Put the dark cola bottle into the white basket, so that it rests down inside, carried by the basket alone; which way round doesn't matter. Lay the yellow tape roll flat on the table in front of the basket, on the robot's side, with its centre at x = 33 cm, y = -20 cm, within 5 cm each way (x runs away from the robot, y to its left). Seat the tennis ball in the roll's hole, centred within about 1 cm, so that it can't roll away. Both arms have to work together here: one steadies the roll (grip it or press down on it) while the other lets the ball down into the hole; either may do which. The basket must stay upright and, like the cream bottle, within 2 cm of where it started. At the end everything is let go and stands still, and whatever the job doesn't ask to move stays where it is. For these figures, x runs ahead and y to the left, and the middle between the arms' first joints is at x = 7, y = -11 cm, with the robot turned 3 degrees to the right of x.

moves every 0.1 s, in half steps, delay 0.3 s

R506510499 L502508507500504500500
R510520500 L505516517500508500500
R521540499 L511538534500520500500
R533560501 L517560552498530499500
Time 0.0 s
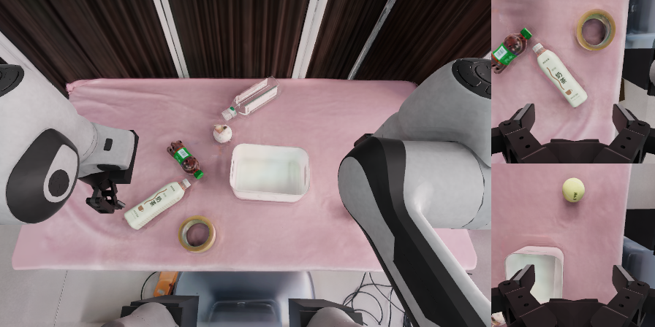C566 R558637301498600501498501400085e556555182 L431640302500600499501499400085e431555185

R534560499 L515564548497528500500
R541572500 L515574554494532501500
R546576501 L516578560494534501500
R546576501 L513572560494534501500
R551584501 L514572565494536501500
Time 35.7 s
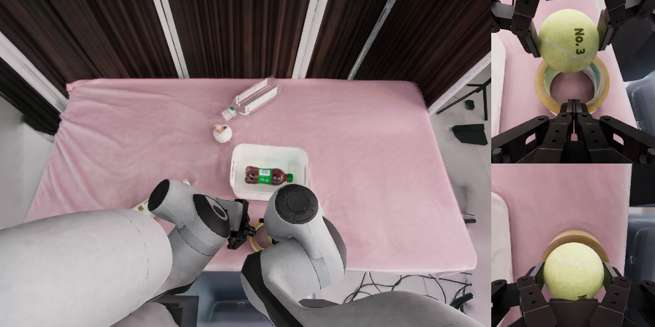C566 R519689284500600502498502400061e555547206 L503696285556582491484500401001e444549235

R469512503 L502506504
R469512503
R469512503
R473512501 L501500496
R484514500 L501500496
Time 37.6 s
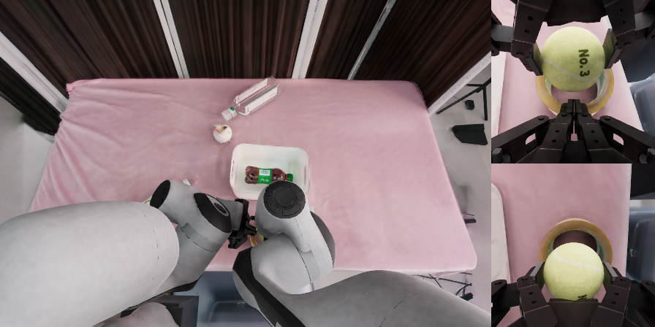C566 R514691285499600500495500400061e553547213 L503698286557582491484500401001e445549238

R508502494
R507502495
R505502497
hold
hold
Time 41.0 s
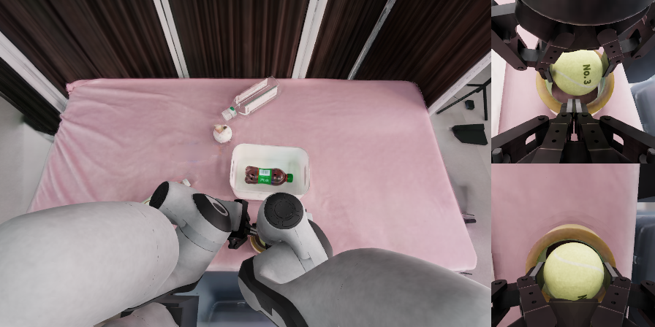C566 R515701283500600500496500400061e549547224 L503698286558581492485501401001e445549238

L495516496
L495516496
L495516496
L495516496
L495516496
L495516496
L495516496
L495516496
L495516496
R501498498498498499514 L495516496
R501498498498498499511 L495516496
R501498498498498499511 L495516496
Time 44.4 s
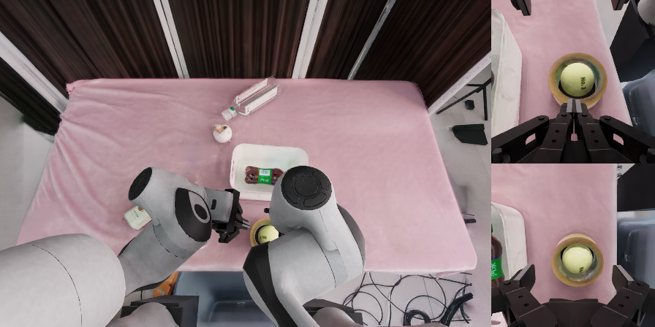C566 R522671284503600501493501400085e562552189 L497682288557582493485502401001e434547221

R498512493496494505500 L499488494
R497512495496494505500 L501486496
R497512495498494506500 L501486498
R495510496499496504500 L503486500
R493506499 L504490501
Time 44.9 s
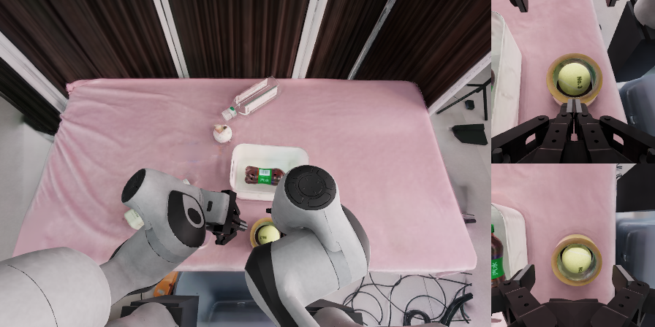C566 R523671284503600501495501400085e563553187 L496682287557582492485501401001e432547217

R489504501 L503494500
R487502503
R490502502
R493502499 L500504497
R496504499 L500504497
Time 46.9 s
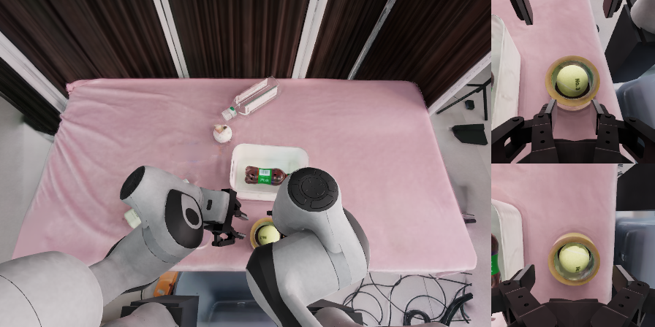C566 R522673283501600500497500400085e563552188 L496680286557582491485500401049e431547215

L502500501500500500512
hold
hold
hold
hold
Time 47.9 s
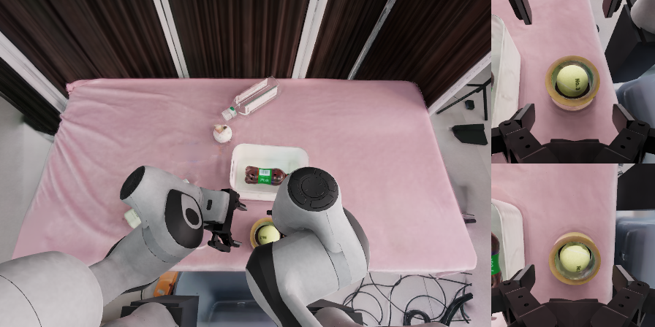C566 R522673284501600500497500400085e563552188 L496680286557582491485500401085e431547215

hold
hold
hold
hold
hold
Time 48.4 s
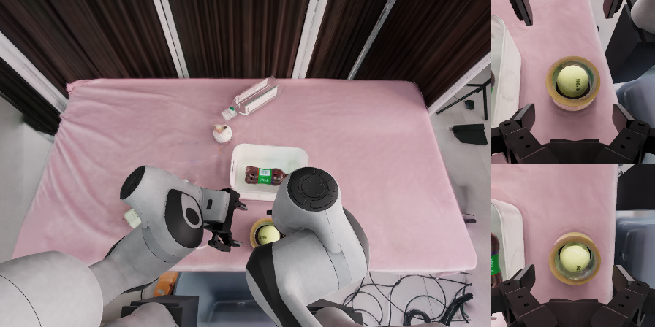C566 R522673284501600500497500400085e563552188 L497680286557582491485500401085e431547215

done
